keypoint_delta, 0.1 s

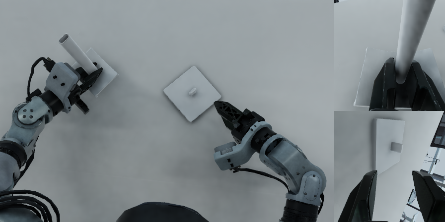R 111 894 194, -58 54 61, -37 -84 39, 39. L -145 898 281, 67 31 68, 71 1 -71, 11. Camera 953, 0 98 21, 100 0 0

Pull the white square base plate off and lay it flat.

R504499498501502500499494503 L498509498491502507506503492
